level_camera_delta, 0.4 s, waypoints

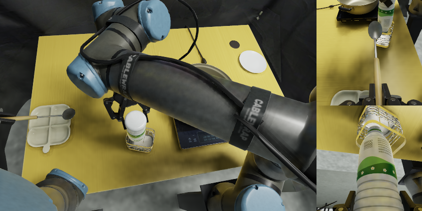R -21 539 197, 23 76 -61, 94 0 35, 63. L -360 512 187, 72 68 12, 17 0 -99, 12. Camera 762, 8 90 43, 100 -9 0

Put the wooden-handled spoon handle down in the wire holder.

R500552500501500499460 L500500500500501501488
